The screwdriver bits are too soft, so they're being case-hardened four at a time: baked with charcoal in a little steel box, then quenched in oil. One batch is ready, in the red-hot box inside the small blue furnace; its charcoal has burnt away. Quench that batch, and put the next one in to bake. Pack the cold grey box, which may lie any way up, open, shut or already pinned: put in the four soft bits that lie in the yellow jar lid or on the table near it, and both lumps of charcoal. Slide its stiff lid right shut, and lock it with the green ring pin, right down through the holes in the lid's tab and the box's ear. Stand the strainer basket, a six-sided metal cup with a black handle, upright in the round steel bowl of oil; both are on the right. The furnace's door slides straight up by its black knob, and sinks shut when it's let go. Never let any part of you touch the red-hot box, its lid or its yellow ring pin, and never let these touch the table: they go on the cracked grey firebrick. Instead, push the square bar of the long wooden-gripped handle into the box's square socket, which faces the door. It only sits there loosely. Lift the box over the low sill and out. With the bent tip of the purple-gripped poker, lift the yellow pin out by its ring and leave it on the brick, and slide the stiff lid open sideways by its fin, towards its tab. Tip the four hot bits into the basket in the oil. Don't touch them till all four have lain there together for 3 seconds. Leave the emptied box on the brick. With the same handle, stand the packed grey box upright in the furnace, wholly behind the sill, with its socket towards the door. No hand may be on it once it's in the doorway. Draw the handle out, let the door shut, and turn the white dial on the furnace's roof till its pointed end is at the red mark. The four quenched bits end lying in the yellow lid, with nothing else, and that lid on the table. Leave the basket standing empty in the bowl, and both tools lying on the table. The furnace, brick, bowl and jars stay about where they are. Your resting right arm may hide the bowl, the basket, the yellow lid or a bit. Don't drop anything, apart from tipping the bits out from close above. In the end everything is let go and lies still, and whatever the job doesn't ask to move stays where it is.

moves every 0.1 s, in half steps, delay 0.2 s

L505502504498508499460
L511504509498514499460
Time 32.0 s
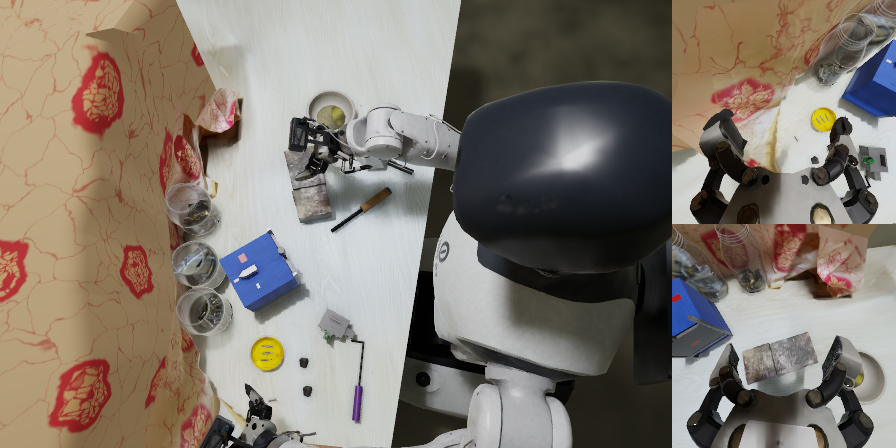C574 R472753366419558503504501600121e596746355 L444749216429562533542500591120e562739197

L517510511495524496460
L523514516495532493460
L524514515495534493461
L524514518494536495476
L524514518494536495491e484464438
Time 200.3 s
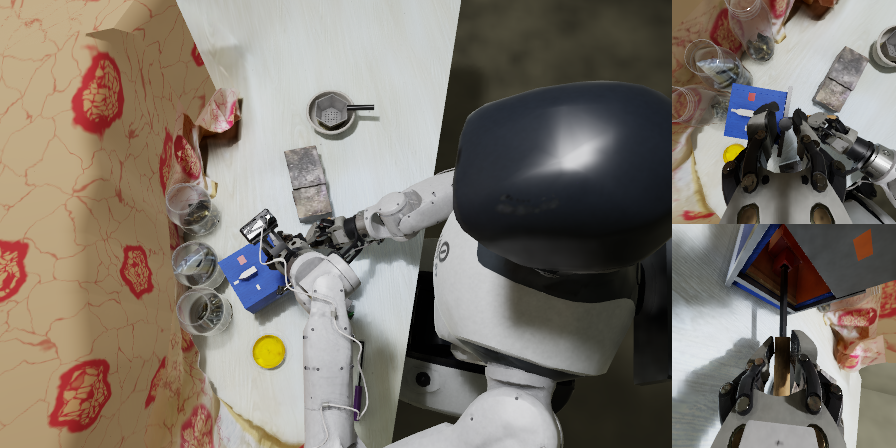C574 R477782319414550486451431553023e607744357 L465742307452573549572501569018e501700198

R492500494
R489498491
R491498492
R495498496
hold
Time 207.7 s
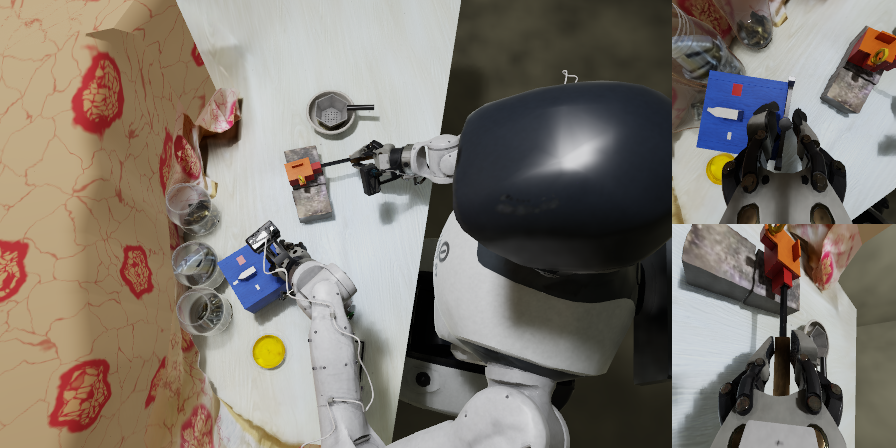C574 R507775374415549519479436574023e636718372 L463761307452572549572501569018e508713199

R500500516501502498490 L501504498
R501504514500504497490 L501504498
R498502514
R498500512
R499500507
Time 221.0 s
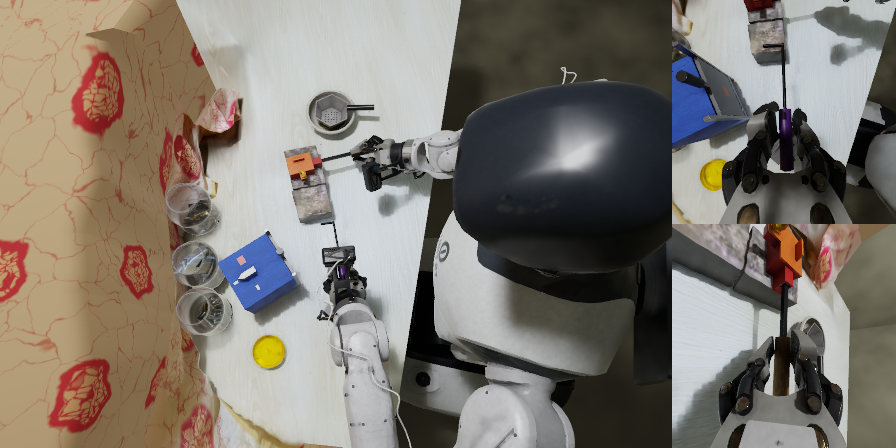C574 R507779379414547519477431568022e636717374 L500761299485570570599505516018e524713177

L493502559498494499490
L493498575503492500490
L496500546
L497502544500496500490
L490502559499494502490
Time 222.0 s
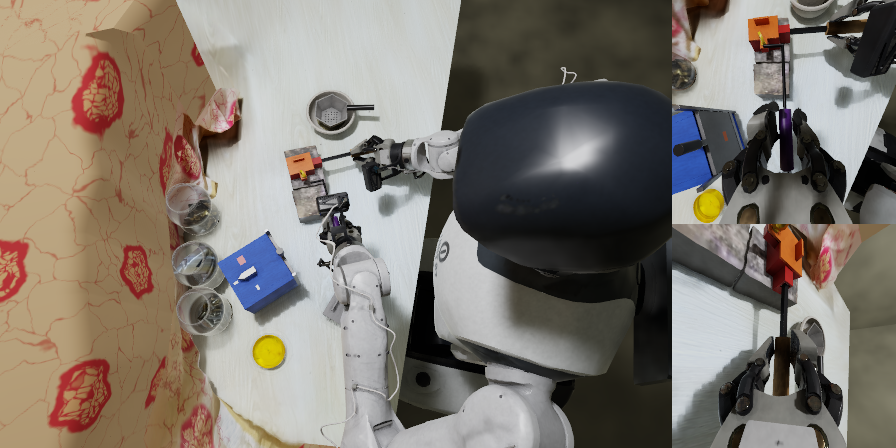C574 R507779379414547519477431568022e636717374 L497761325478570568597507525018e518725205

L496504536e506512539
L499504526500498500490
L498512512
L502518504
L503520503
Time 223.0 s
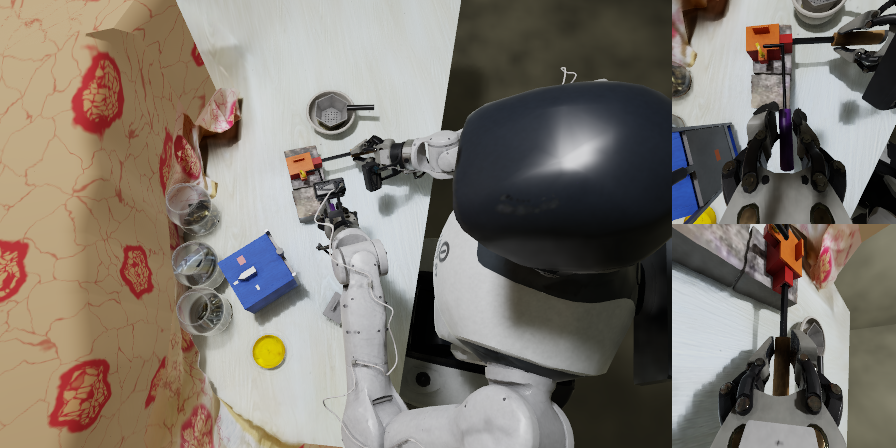C574 R507779379414547519477431568022e636717374 L495766334475570567596508528018e519728214

L504504501
L504502501
L504502501
L504502501
hold
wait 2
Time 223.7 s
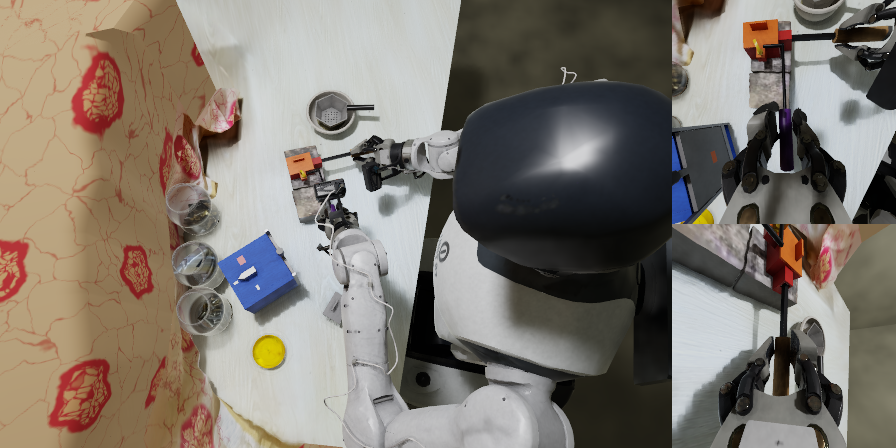C574 R507779379414547519477431568022e636717374 L495768334475570567596507527018e519728214

hold
L489506501502502501490
L477512499503506500490
L464512491
L453504487
L464490491499498504490
L472484493
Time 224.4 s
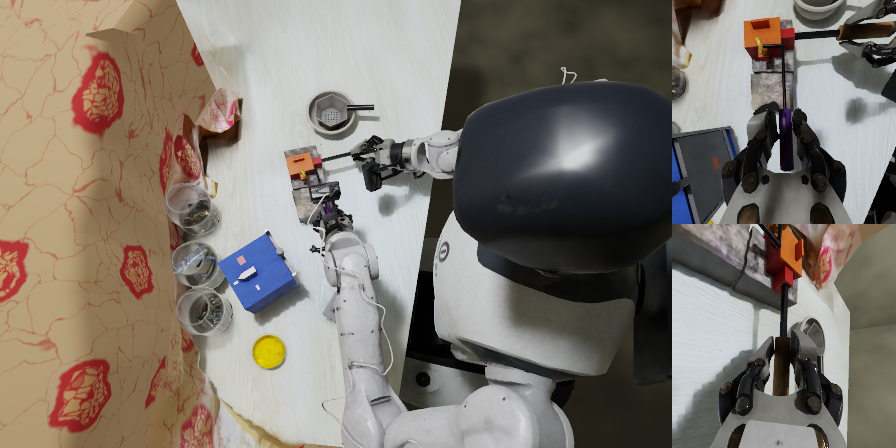C574 R507779379414547519477431568022e636717374 L491770334478570568597507524018e518728213

L485474496499500504490
L491470498498500506490
L497466500499500507490
L499466502501500506490
L497480500
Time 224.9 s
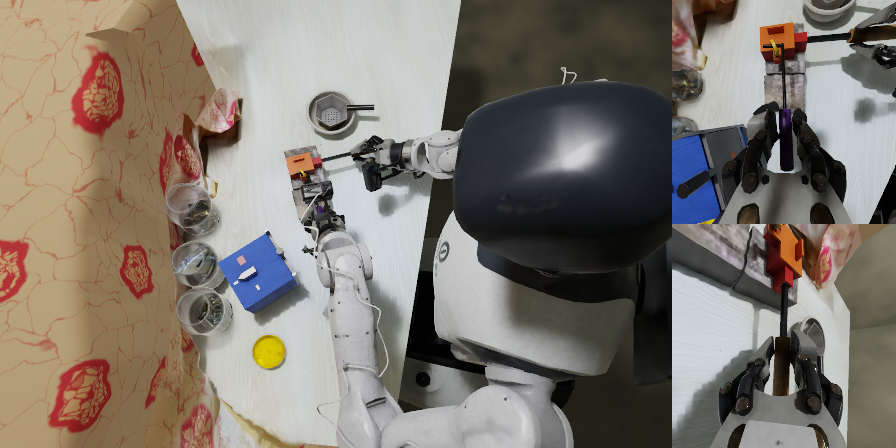C574 R507779379414547519477431568022e636717374 L487764333474570567596511525018e516726213

L496492499
L496498499
L496496499
L496496499
L496498499
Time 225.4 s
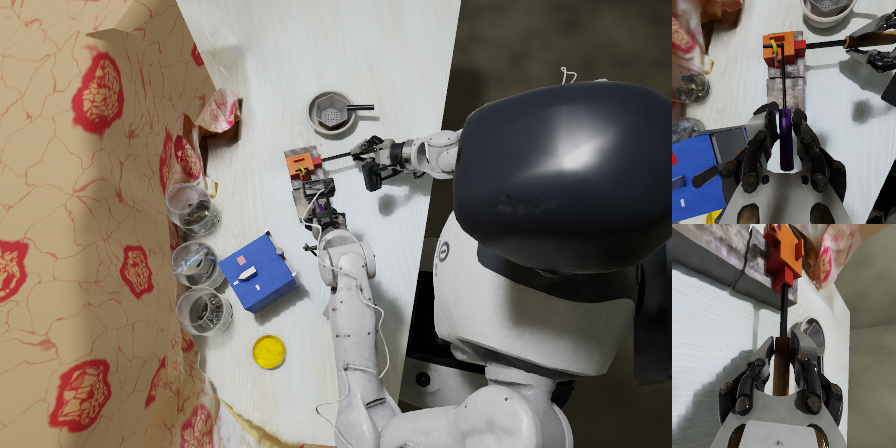C574 R507779379414547519477431568022e636717374 L488762333474569567596512525018e515725213

hold
hold
hold
hold
hold
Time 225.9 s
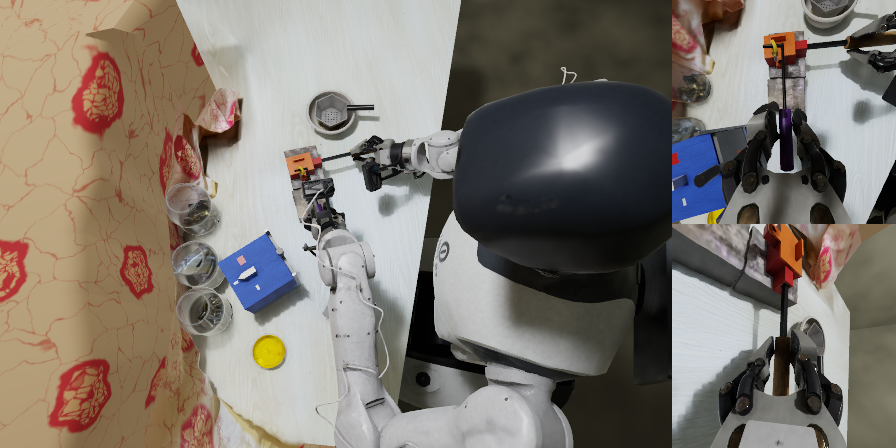C574 R507779379414547519477431568022e636717374 L487762333473569567596512525018e515725213

hold
hold
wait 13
L507498485
L513498469
L521506463
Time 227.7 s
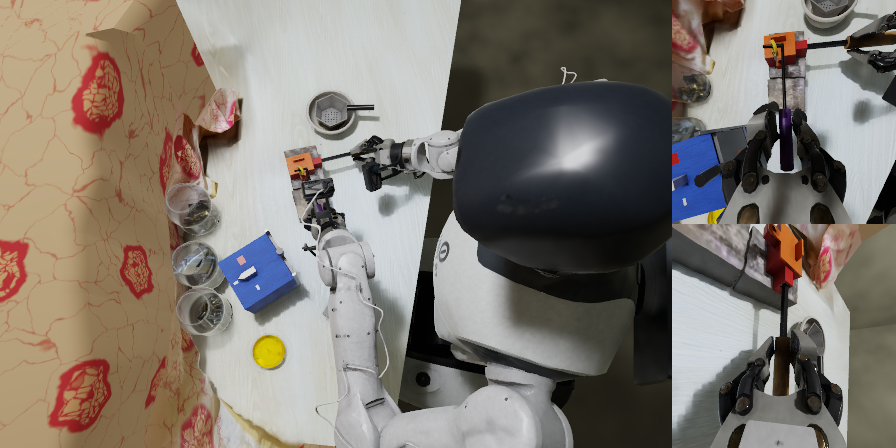C574 R507779379414547519477431568022e636717374 L487762332473569567596513525018e516725212

L521512463498500499490
L515528479495500496490
L509540492492500494490
L507544498492500491490
L506544499494500492490
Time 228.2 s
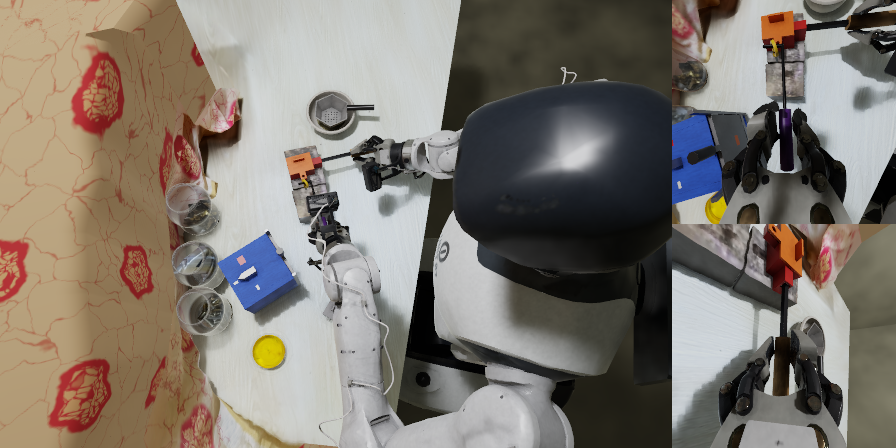C574 R507779379414547519477431568022e636717374 L490766325474571565596511525018e517725206

L506530492494500495490
L511516483495500493490
L509510479496500492490
L509508479498500493490
L508510481498498493490e513508487
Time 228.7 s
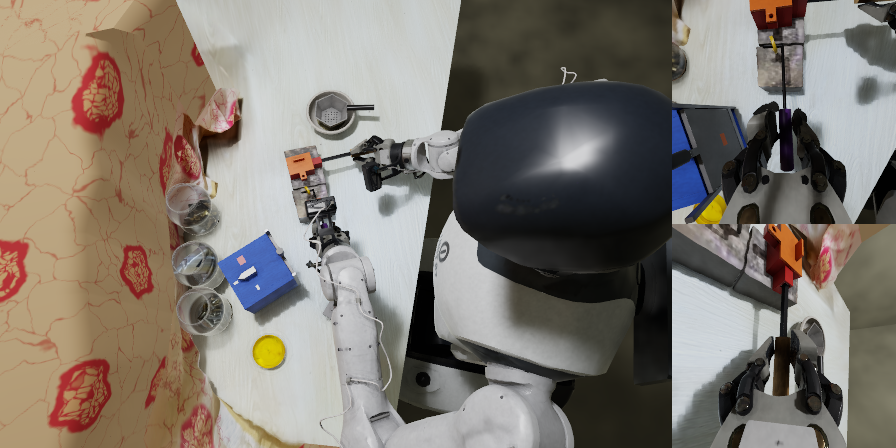C574 R507779379414547519477431568022e636717374 L491772323479576562597507525018e518726206

L510514482498498490490
L507514488499498492490
L502514494
L503510497
L504506498
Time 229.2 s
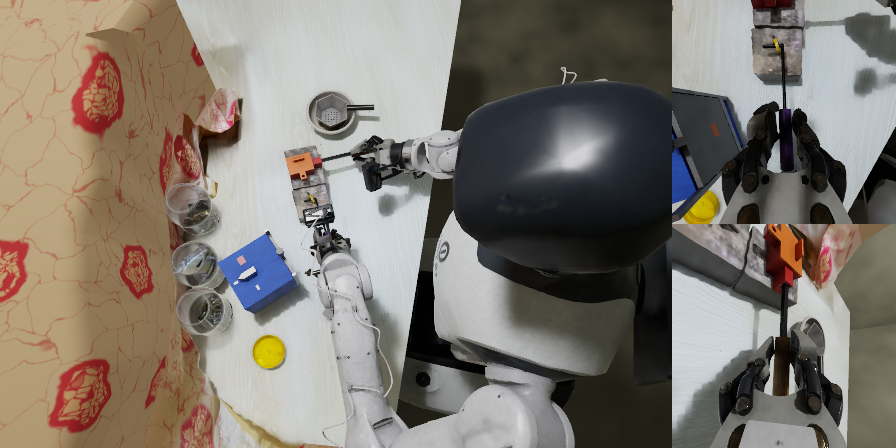C574 R507779379414547519477431568022e636717374 L492775319482578561596501526018e520727204

L516504503
L529502509
L541500510
L541500510
L536496509
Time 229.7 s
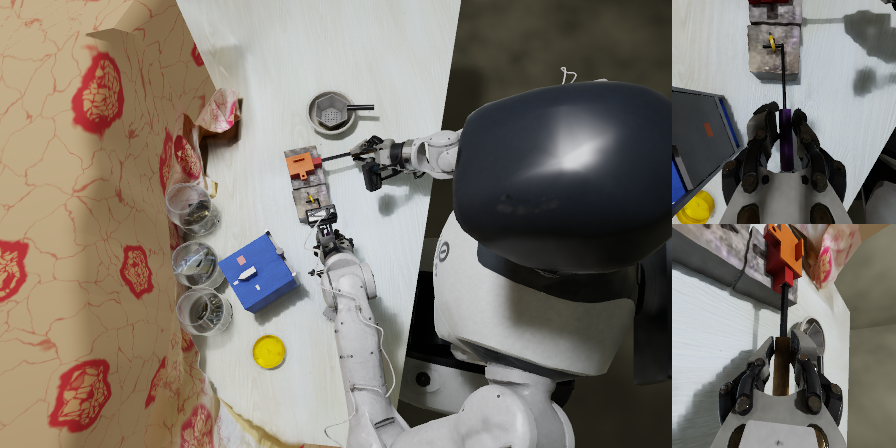C574 R507779379414547519477431568022e636717374 L495775320482578560596502527018e521728204

L534492510
L523494506
L515476504504502498490
L512456502507500501490
L506466502
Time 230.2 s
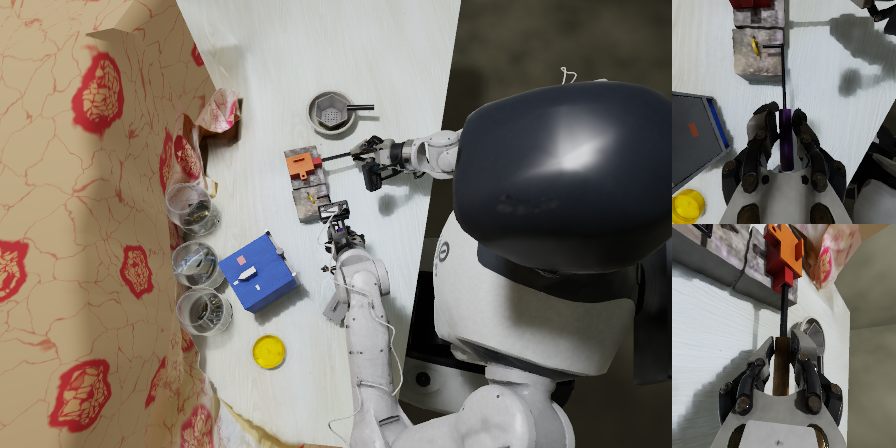C574 R507779379414547519477431568022e636717374 L501774321483577561596501526018e522729205

L504488501
hold
hold
L484486507503500500490
L464474515
L452474536504500501490
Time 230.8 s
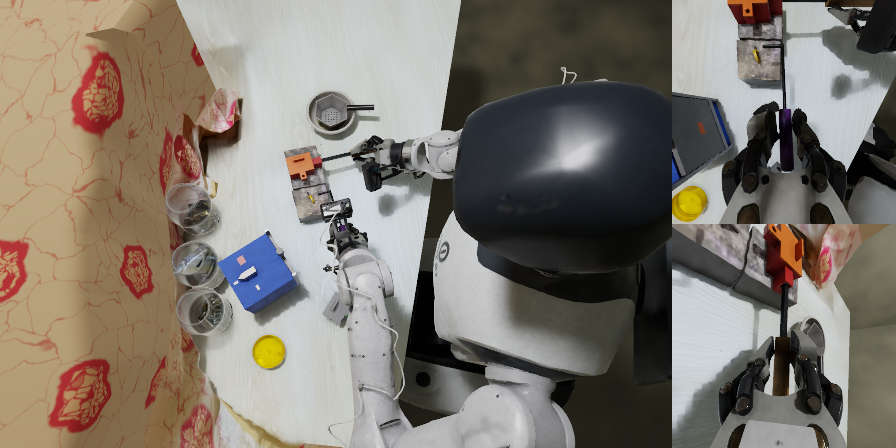C574 R507779379414547519477431568022e636717374 L502769322482575563596500526018e522728205

L455480554506500502490
L464484553
L471492557
L473500564
L477502565502500501490
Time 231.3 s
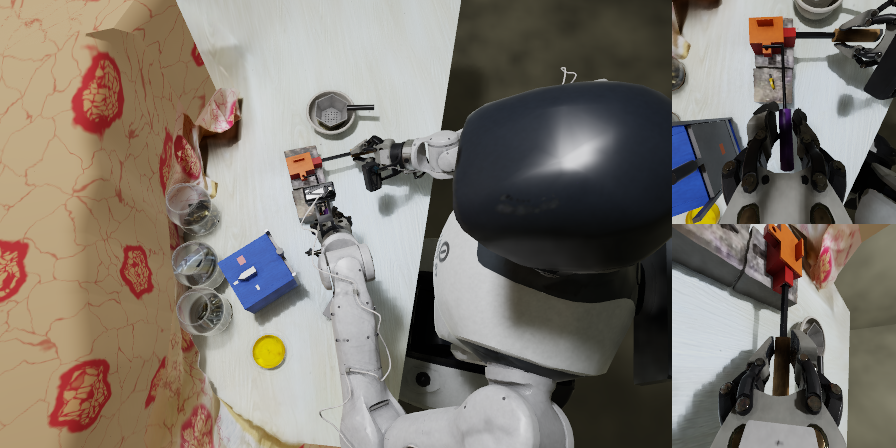C574 R507779379414547519477431568022e636717374 L491764333482573566596500526018e517727215

L480506559e501500558
L484512554
L490522531
L497532510
L504530493
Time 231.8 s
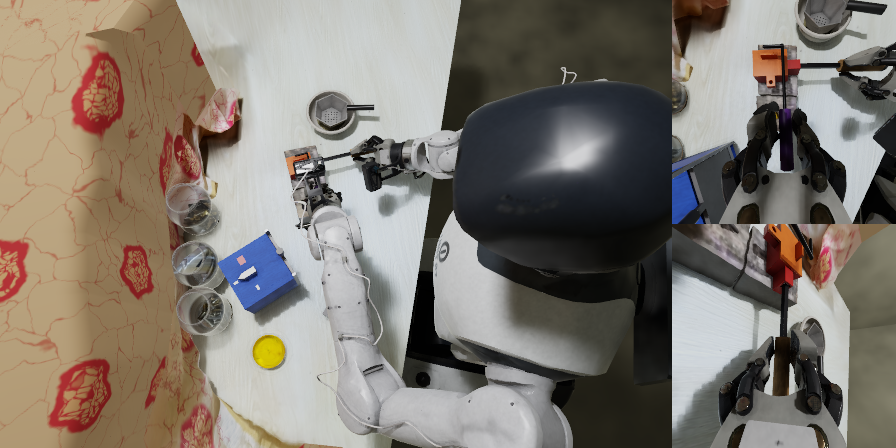C574 R507779379414547519477431568022e636717374 L486765347481572567596501526018e517726227

L510520485
L509508476
L512504476
L512504473
L513504472
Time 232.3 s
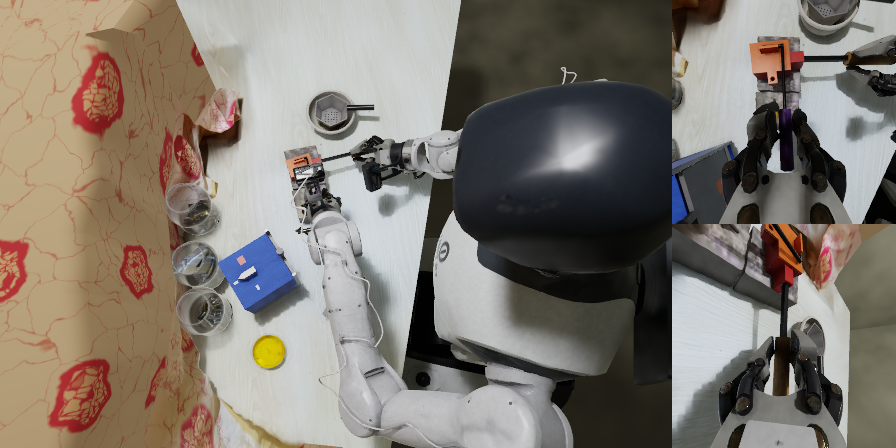C574 R507779379414547519477431568022e636717374 L487769343481572567596501526018e518727225

L512504473
L512504473
L510502472
L510502472
L506490484
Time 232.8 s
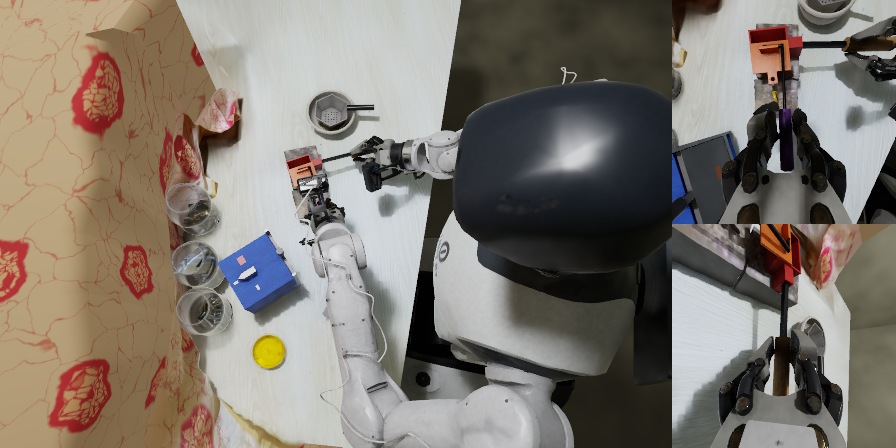C574 R507779379414547519477431568022e636717374 L489769337481572566597501526018e518728219

L504480495
L500462503e500500503
L500450503e498500506
L503466505
L502488504
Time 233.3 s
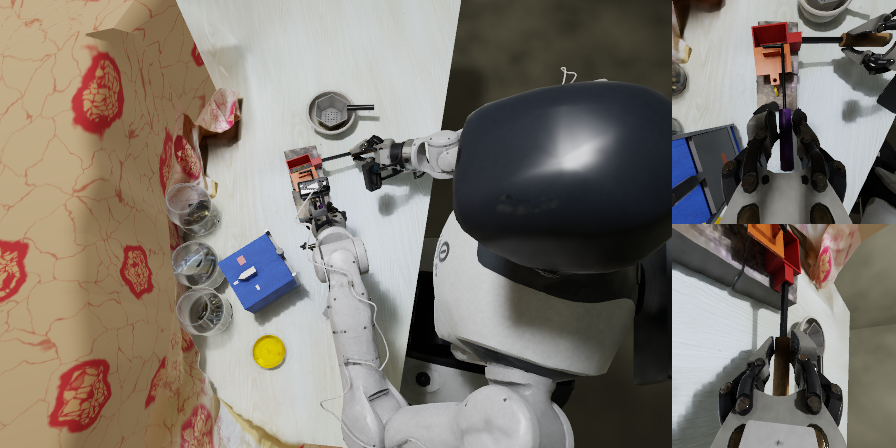C574 R507779380414547519477431568022e636717374 L489763334481573566596501526018e519728216

hold
hold
L506500477503504500490
L512500455
L513502435500506500490
L518498432500508500490
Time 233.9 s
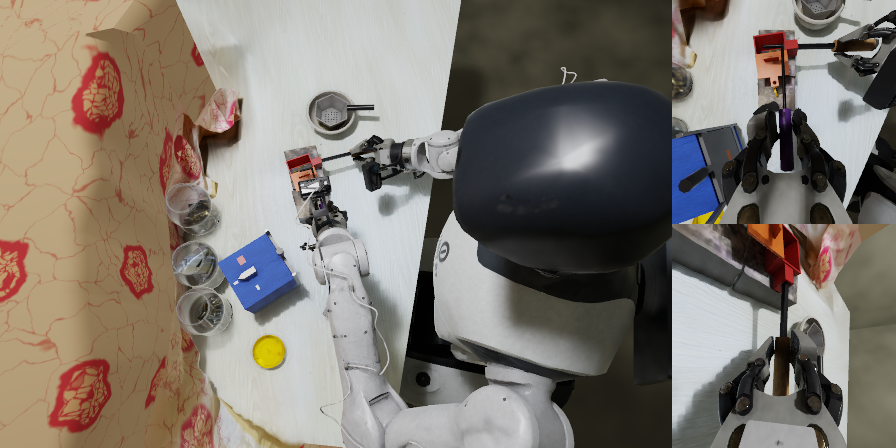C574 R507779380414547519477431568022e636717374 L490762330482572567597501525018e519728212

L514500431500506500490
L517500433501508498490
L516500430502508501490
L515500429502506501490e531486432
L512502458e524494462
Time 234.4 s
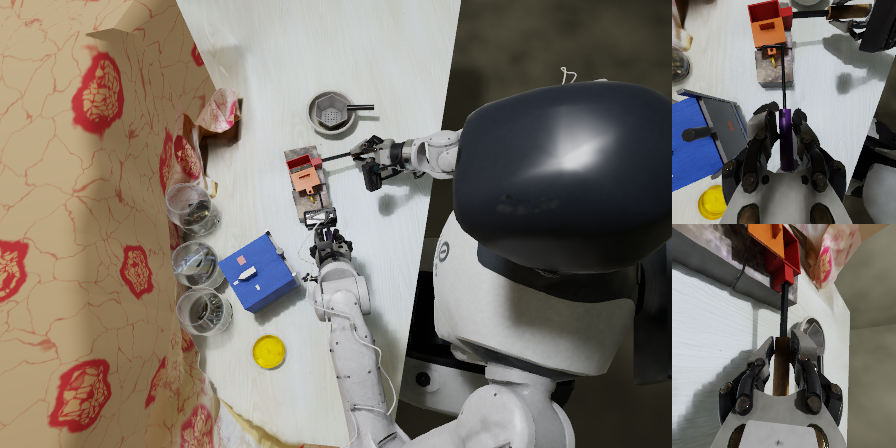C574 R507779379414547519477431568022e636717374 L493762315487572569598500518018e522726196

L512502458501504498490
L516498443501508498490
L515502426498506499490
L509500458
L510502456500504500490
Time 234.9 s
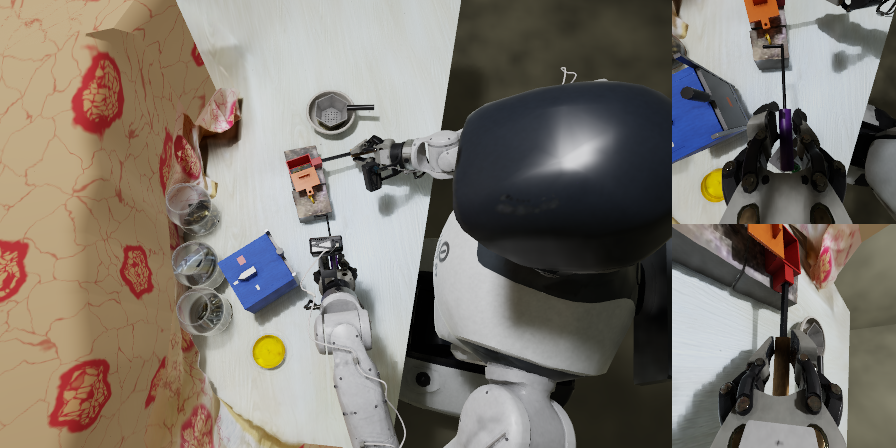C574 R507779379414547519477431568022e636717374 L496762300491571570599500513018e528721182

L517500442502508501490
L516504425499506502490
L512502458
L510502456498504499490
L516498443501508498490
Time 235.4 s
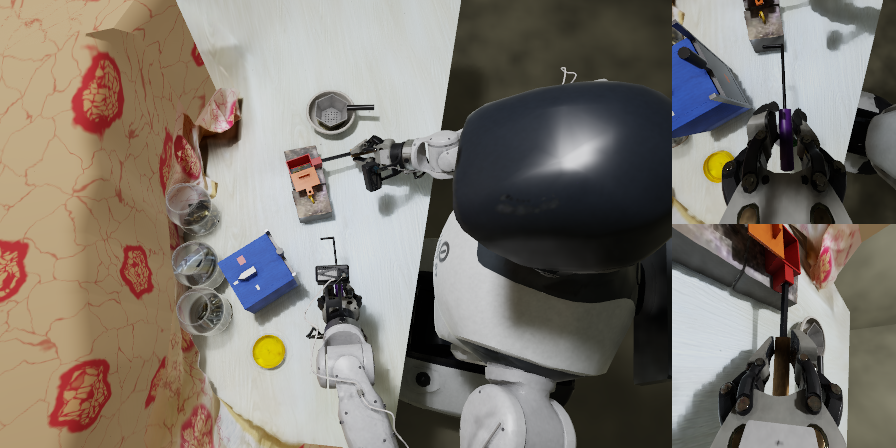C574 R507779379414547519477431568022e636717374 L499762286493571570600501509018e533711169

L515504426500508500490e535444451
L512504455e526470472
L512504455498502499490
L516498443501506498490
L515504426498508499490
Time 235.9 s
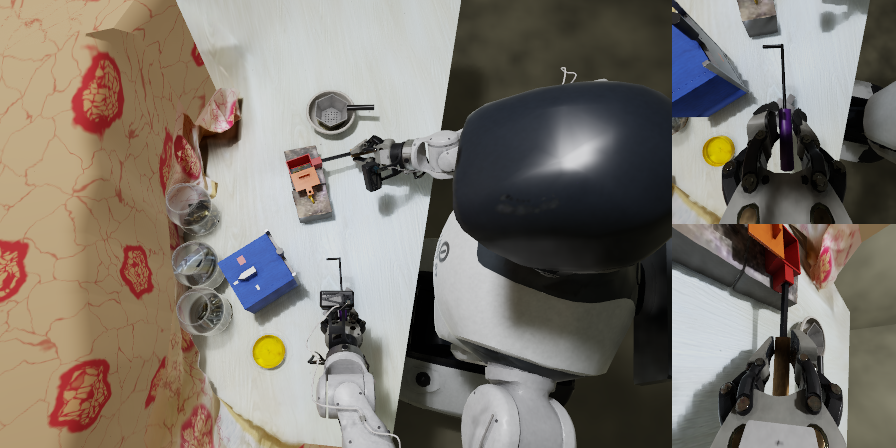C574 R507779379414547519477431568022e636717374 L502762274497570571600501503018e539701160

L510504454
L510506454498502499490
L515504442500506500490
L516510425497508500490
L510508454
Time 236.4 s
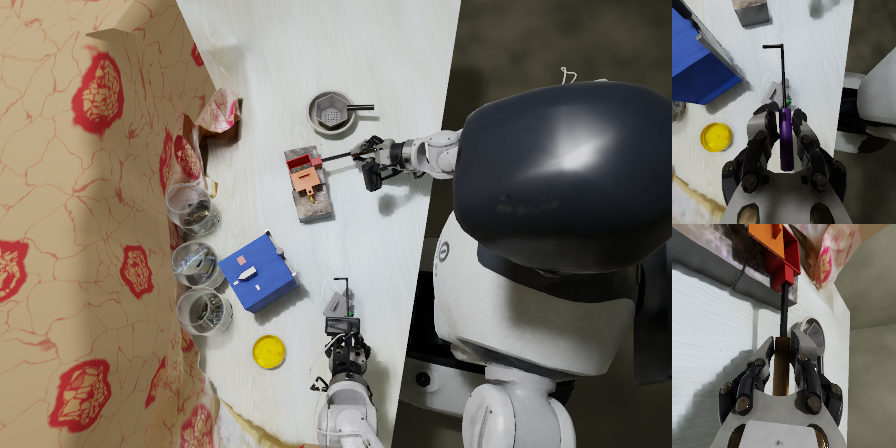C574 R507779379414547519477431568022e636717374 L505761258502570572600501497018e543685154

L510518454498502499490
L515524445501506498490
L516536428497506497490
L514544436498504499490
L515554442500504497490
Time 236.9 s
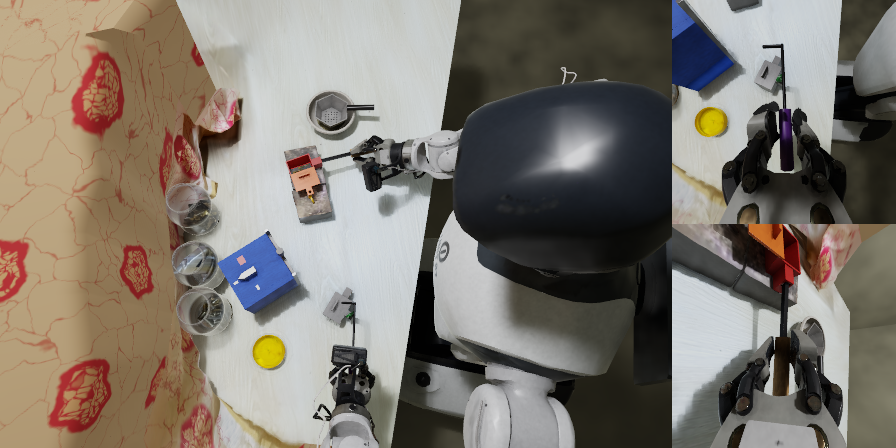C574 R507779379414547519477431568022e636717374 L507765245505569572600502492018e545675152

L514558446
L513560453500502497490
L512564458498504499490
L511560462
L508538475
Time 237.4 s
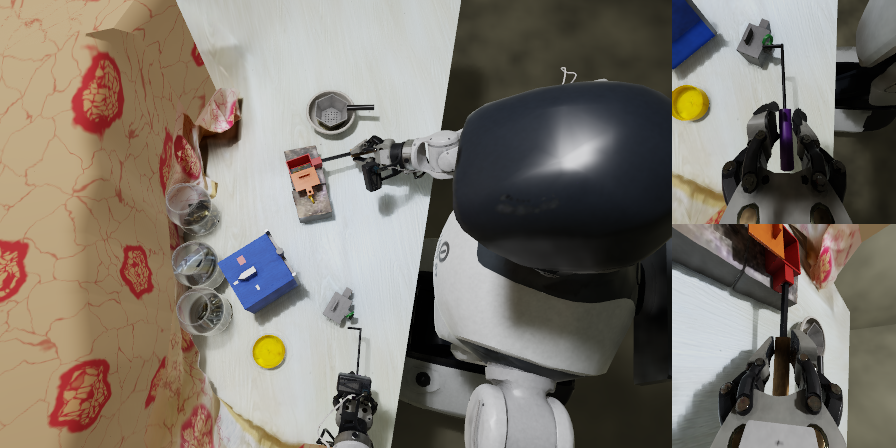C574 R507779379414547519477431568022e636717374 L509777233508569572599502488018e545676152

L507534485500500497490
L506536489
L506534489
L505528491
L505522494
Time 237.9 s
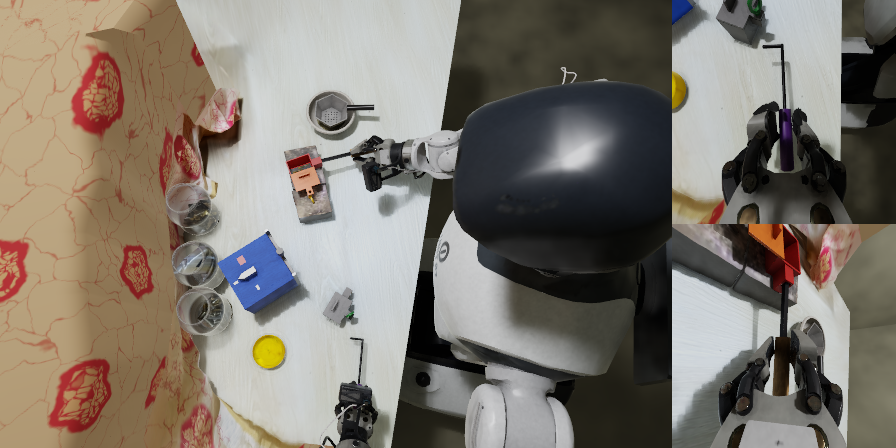C574 R507779379414547519477431568022e636717374 L510788228509569572599501487018e546684152

L505514497
L504512498
L504514498
L504516498
L503516500
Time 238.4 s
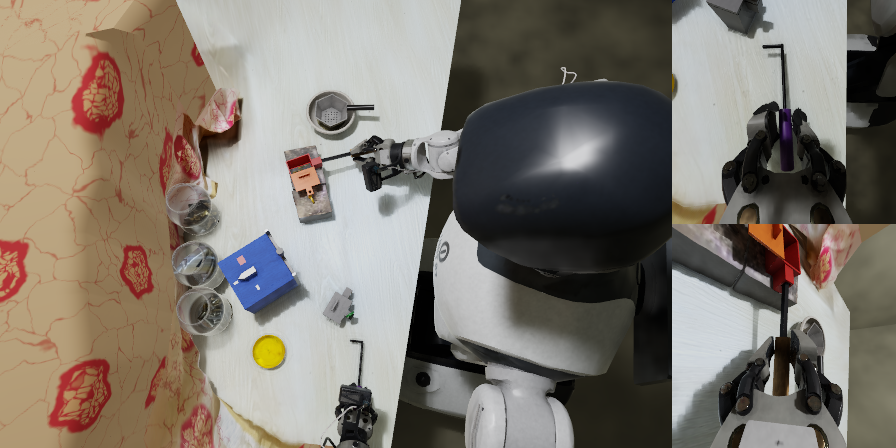C574 R507779379414547519477431568022e636717374 L510792227509569572599501487018e546687153

L503514500
L503508500
L503504500
hold
hold
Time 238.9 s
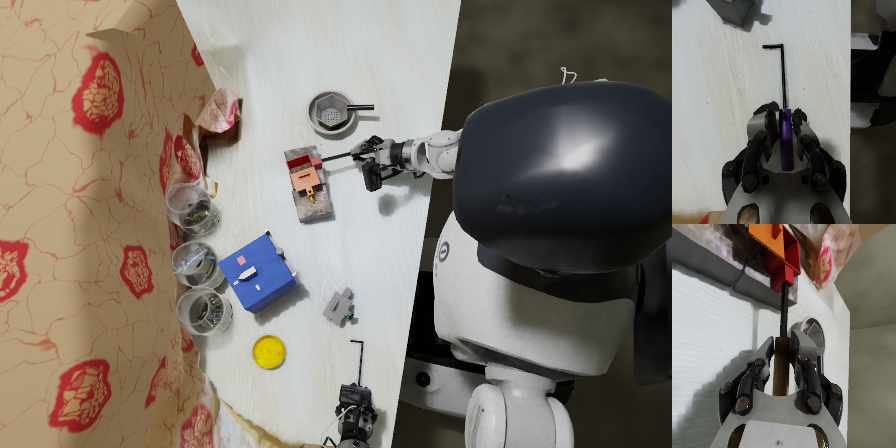C574 R507779379414547519477431568022e636717374 L511794227509569572599501487018e546689153

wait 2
R498490499 L501502498500502500521
R498480499500498503490 L500500500500502500521
R503478503495502506490 L501474490500500500517
R512482507489506504490 L501450480
R514492509487508500490 L502440470
R514498509487510500490 L503436471
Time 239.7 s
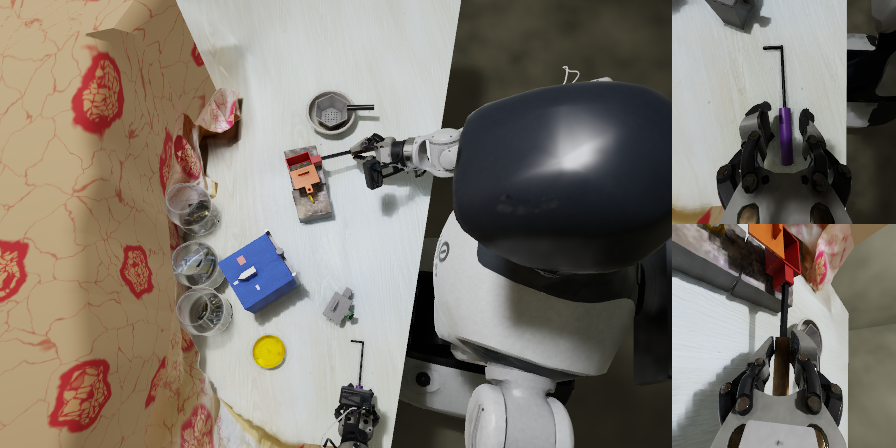C574 R508775380413546518480433571022e637716374 L511790225509569571599500487038e546684153

R515500510487512500490 L503434471
R509498508493508499490 L503458481
R512498510486512498490 L501462483
R520498517476520498490 L504450480
R525498520473524498490 L503466484
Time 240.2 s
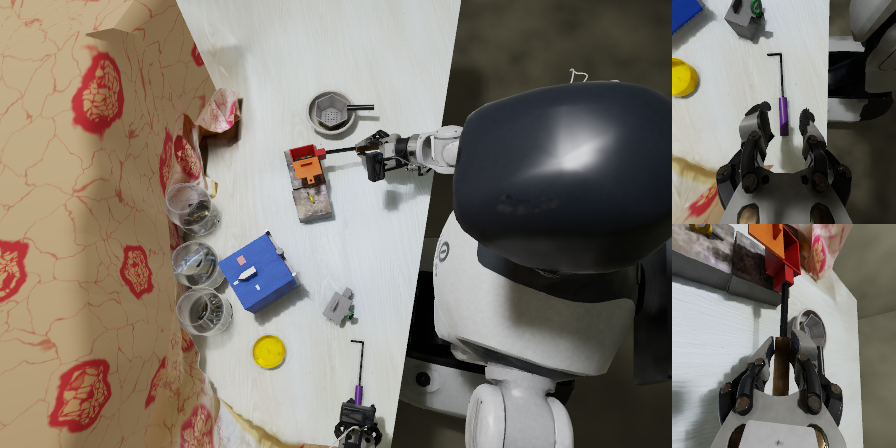C574 R511775382415549521486442580022e640715371 L511776219509569572599501487038e545669152

R522498521472524500490 L504490495
R520500519470522501490 L503498503
R517500520470522501490
R516500521469520503490
R515500520469520506490
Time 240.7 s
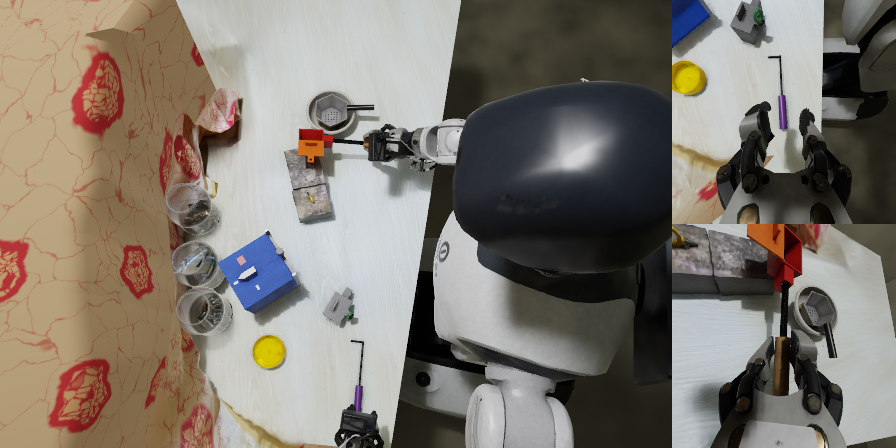C574 R517777387420555523503464593022e643714365 L511772216509570571599501487038e545663152

R513502522471520507490
R512506517468518507490
R510504519468518507490
R508502522470518508490
R505502522468518510490
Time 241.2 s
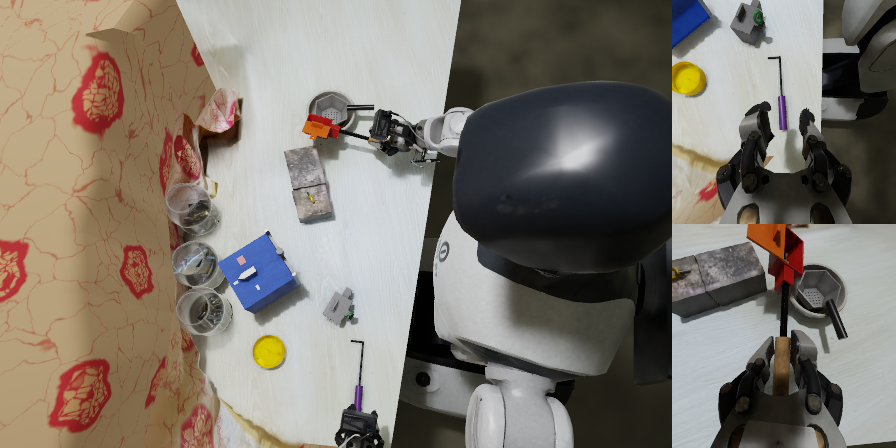C574 R521779391421558519522497598022e645716358 L511772217509569571599501486038e545663152

R506500521471518510490
R503498515484512507490
R503498513485508506490
R503498513476510506490
R503498515479510506490
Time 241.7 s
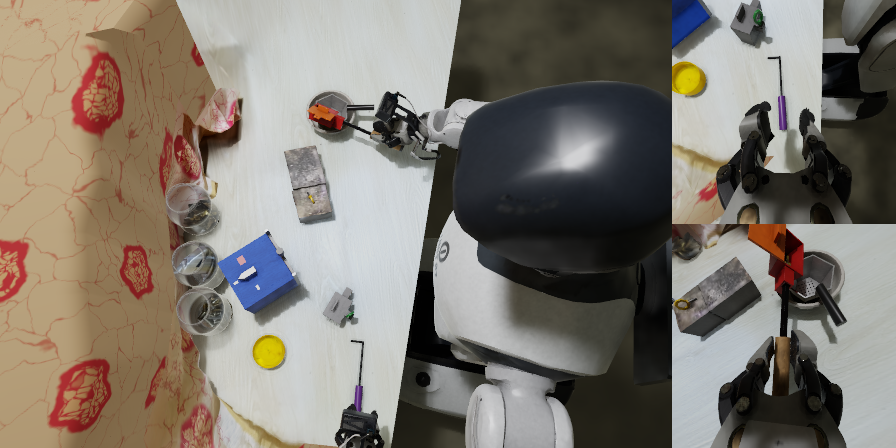C574 R523780394419556516533521592022e645718354 L511772217509569571599501486038e545663152

R499496510477506512490
R501498506472502515490
R501500508469502516490
R501500508469500516490
R499498507474500515490
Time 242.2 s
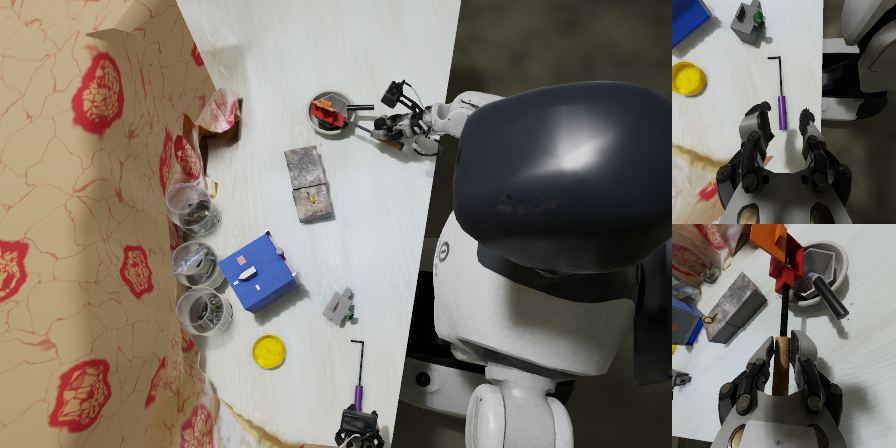C574 R523780395414550506533547582022e644719353 L511772217509569571599501486038e545663152

R499498507476500514490
R499498504476498514490
R501500506477498512490
R499500504478500511490
R499498504480500512490e487514503
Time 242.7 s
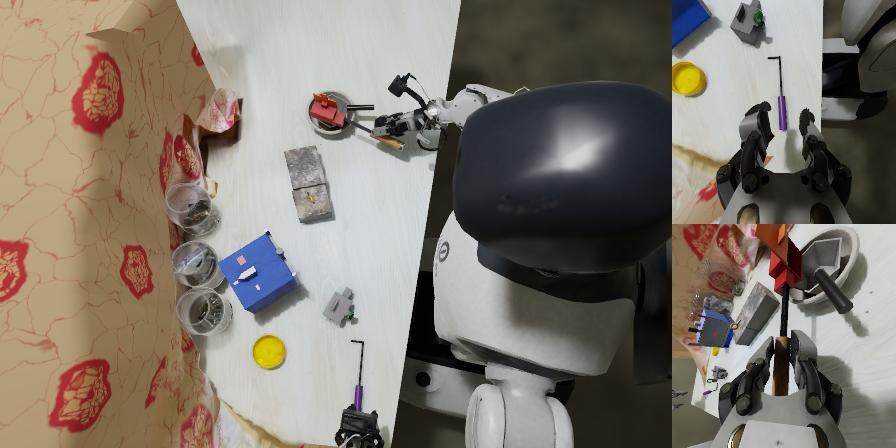C574 R523780394408539493524569568022e642721355 L511772217509569571599501486038e545663152

R497498503478498513490
R499500504476500514490
R499500504480500512490
R499500502481498510490
R497498500485498508490
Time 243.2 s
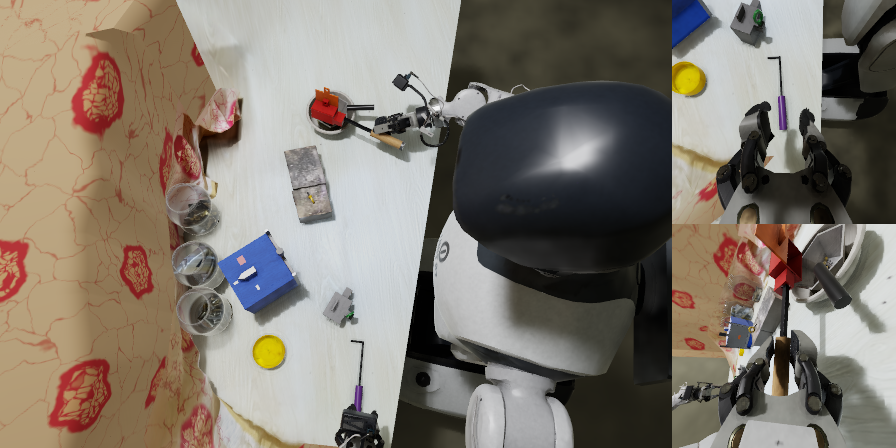C574 R523780394405528487516583554022e639723357 L511772217509569571599501486038e545663152

R499500502491500505490
R497500500493500505490
R497498500495500503490
hold
hold
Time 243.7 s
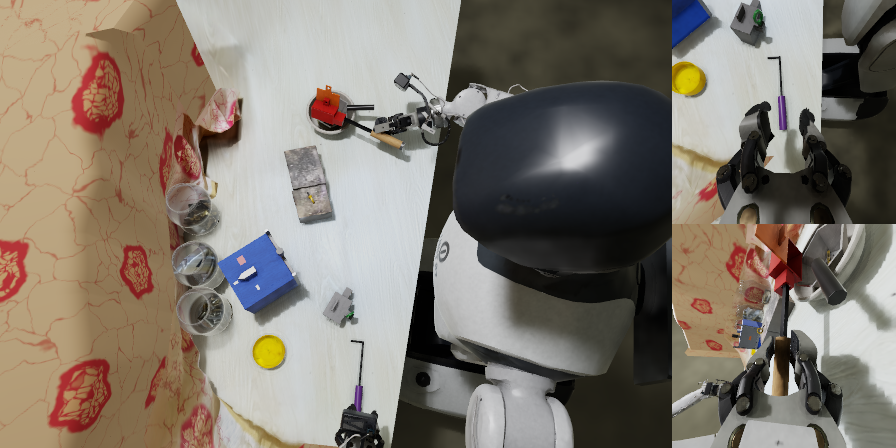C574 R522780394404521484511589544022e637725359 L511772217509569571599501486038e545663152

hold
hold
R500498500502500501490
R500500500504500498490
R500500500508500496490
R500498500509500495490
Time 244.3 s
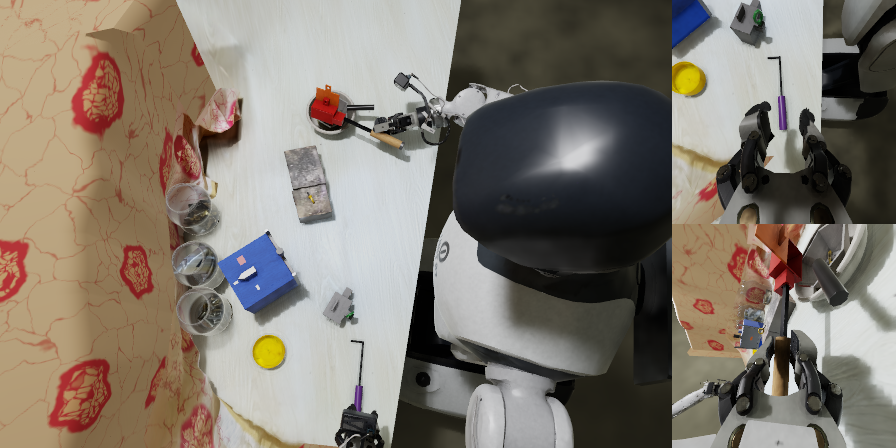C574 R522780394404521484511589545022e637725359 L511772217509569571599501486038e545663152

R503502500514500493490
R503500500518502491490
R503500500523502488490
R501498498527502486490
R501498498528502485490
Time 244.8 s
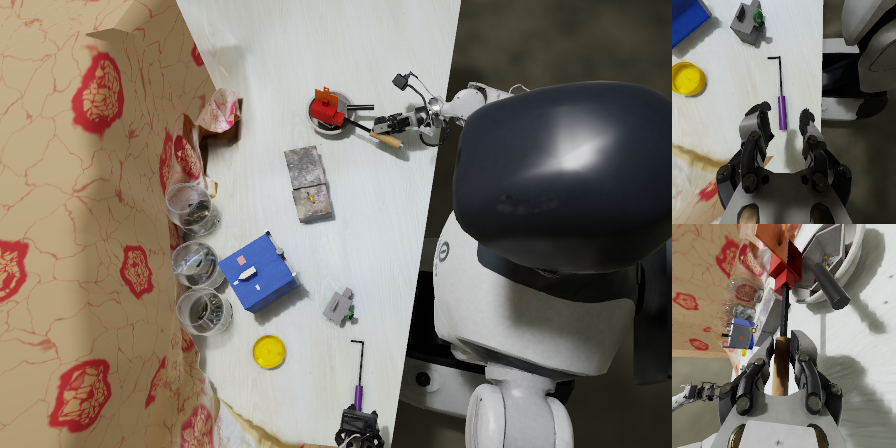C574 R522780395405530488518580557022e639723357 L511772217509569571599501486038e545663152

R501498498531502484490
R501498498534502484490
R501496496533500483490
R501496496533500483490
R500498497535502483490
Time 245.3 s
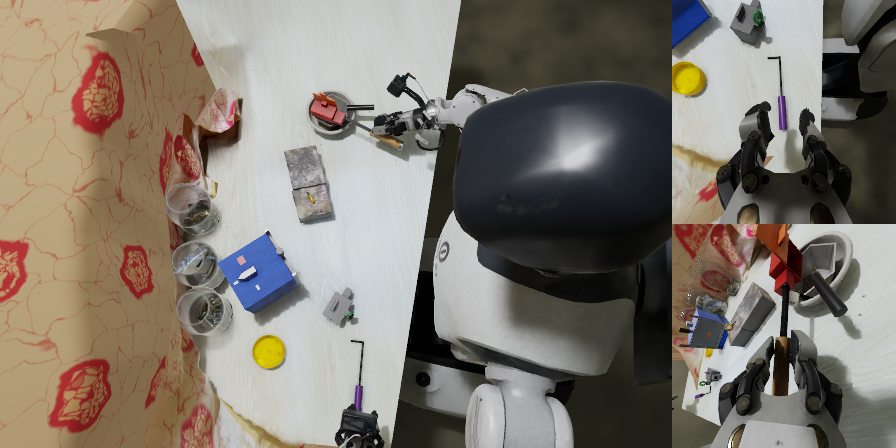C574 R523780396411546501530557577022e642721353 L511772217509569571599501486038e545663152

R499498494534500484490
R498496490533498486490
R497498487533492488490
R494498479532486490490
R495498481533484488490e505494504
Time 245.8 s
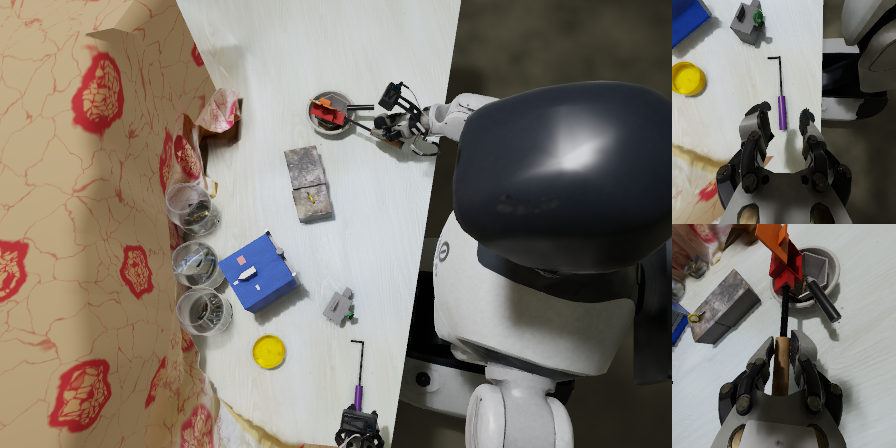C574 R523780396418556516535526590022e644719352 L511772217509569571599501486038e545663152

R494496479533482491490e503494505
R494494482532482493490
R494494482533482491490
R491494482533482491490
R488494480532482493490
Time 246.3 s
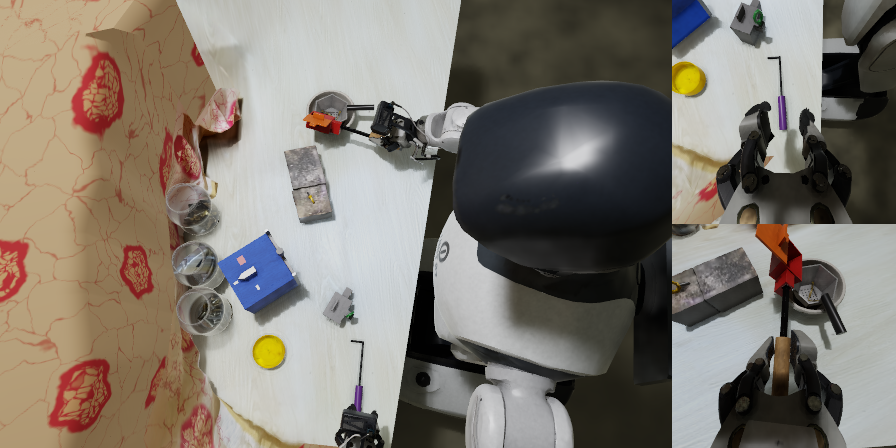C574 R521779392421557520523497597022e644718354 L511772217509569571599501486038e545663152

R488494480532482496490
R488494480532480496490
R485494480532478496490
R483494480531478497490
R481496479531478500490
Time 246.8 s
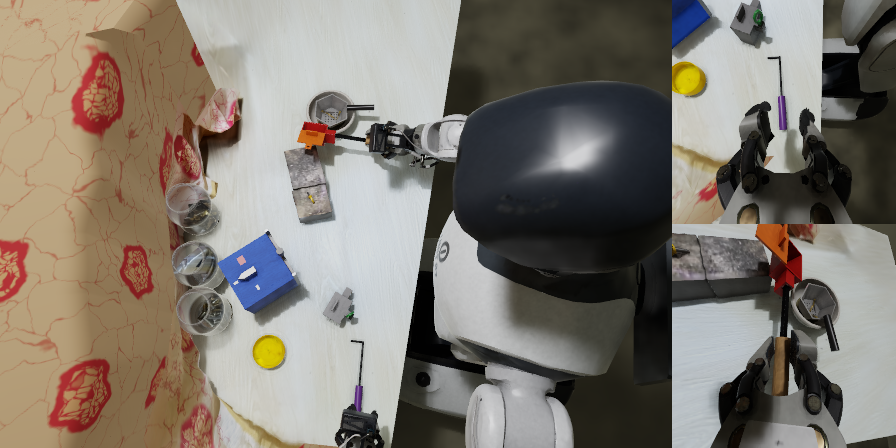C574 R518777388420555524505467594022e644716360 L511772217509569571599501486038e545663152

R478496479530478502490
R477498481527478502490
R479498485524480502490
R485498490516488503490
R486496491513490503490
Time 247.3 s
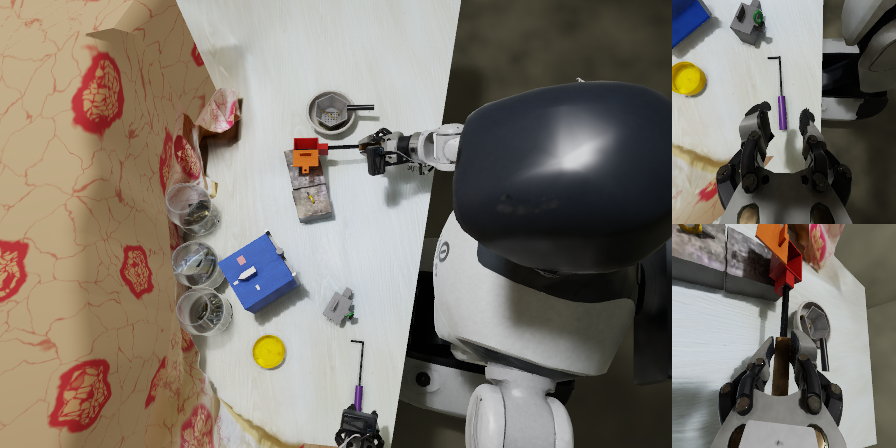C574 R512776383416550521486442580022e641716367 L511772217509569571599501486038e545663152

R486494491513488503490
R486494491513490503490
R488494493513490503490
R488494493512490502490
R490494497509492502490
